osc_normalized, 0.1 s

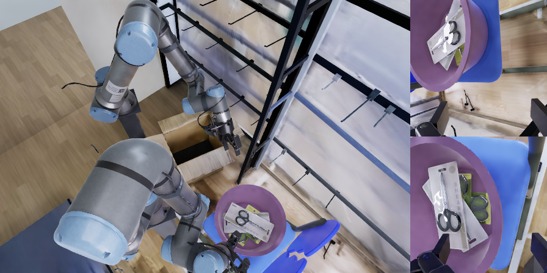R 241 -554 607, 39 10 -92, -78 -49 -38, 88. L 418 -188 621, 4 -64 -77, -21 74 -64, 87. Camera 108 -606 1639, 19 47 -86, 93 -38 0

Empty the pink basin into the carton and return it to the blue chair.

[0.000, 0.000, 0.000, 0.000, 0.000, 0.000, -1.00, 0.018, -0.111, -0.050, -0.081, -0.075, -0.077, -1.00]
